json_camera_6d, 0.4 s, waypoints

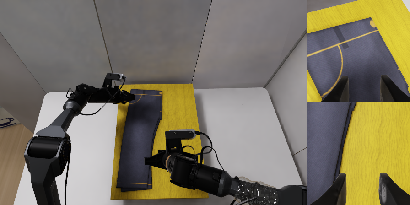R 45 177 730, -12 7 99, 99 -4 12, 29. L -100 -27 926, 70 1 71, 70 15 -70, 29. Camera 941, 0 -53 -85
{"right": {"position": [0.045, 0.177, 0.730], "rotation": [-0.044, -0.997, 0.063, 0.992, -0.036, 0.125], "gripper": 0.029}, "left": {"position": [-0.100, -0.027, 0.926], "rotation": [0.113, -0.989, -0.099, 0.701, 0.150, -0.697], "gripper": 0.029}}

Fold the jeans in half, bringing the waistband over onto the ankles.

{"right": {"position": [0.164, 0.154, 0.748], "rotation": [-0.014, -1.000, -0.021, 0.998, -0.013, -0.055], "gripper": 0.030}, "left": {"position": [-0.057, -0.047, 0.954], "rotation": [0.532, -0.768, -0.355, 0.554, 0.634, -0.539], "gripper": 0.030}}
